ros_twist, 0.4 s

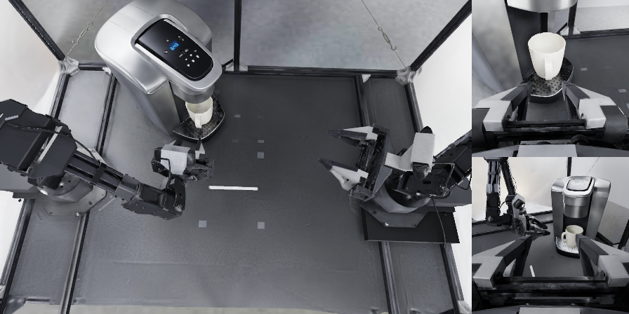R 17 -193 317, 34 94 0, 94 -34 1, 58. L 97 120 139, 94 -7 -35, -8 -100 -1, 41. Camera -216 -1 866, 35 0 -94, 3 -100 2

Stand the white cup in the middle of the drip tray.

right_twist: {linear: {x: 0.000, y: 0.000, z: 0.000}, angular: {x: 0.00, y: 0.00, z: 0.00}}
right_gripper: {position: 0.059}
left_twist: {linear: {x: 0.001, y: -0.001, z: 0.000}, angular: {x: 0.00, y: 0.00, z: 0.00}}
left_gripper: {position: 0.042}
